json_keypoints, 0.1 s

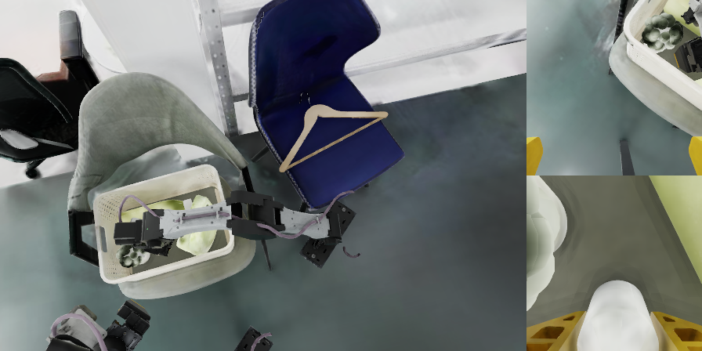R 395 81 30, 17 8 -98, 37 -93 -2, 39. L 272 269 299, 45 -2 -89, -2 -100 0, 94. Camera 72 18 1046, 18 -26 -95, -81 -58 0
{"right": {"points": [374.2, 70.4, 148.1, 383.9, 108.0, 30.8, 405.5, 53.1, 29.9]}, "left": {"points": [217.0, 271.0, 405.7, 270.2, 212.2, 299.1, 273.0, 326.1, 298.6]}}

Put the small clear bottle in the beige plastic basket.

{"right": {"points": [372.7, 71.0, 143.3, 390.6, 88.2, 25.5, 397.9, 69.6, 25.6]}, "left": {"points": [217.0, 270.9, 405.8, 270.1, 212.1, 299.3, 273.0, 326.1, 298.7]}}
